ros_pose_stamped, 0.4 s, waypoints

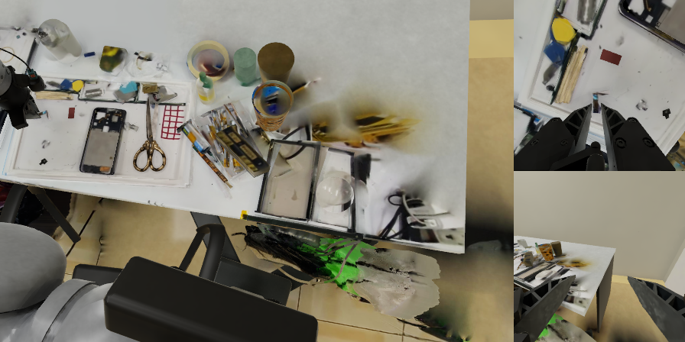R 250 -506 223, 85 45 -27, 47 -88 0, 78. L 281 586 17, 1 1 -100, -78 -62 -1, 14. Camera 96 -15 864, 25 8 -97, 31 -95 0
right_pose: {position: {x: 0.2504, y: -0.5059, z: 0.2226}, orientation: {x: -0.773, y: -0.192, z: -0.587, w: 0.148}}
right_gripper: {position: 0.0784}
left_pose: {position: {x: 0.2810, y: 0.5863, z: 0.0173}, orientation: {x: -0.901, y: 0.433, z: -0.002, w: 0.005}}
left_gripper: {position: 0.0137}

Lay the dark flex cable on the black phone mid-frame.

left_pose: {position: {x: 0.2800, y: 0.5835, z: 0.0357}, orientation: {x: -0.900, y: 0.435, z: 0.000, w: 0.001}}
left_gripper: {position: 0.0000}
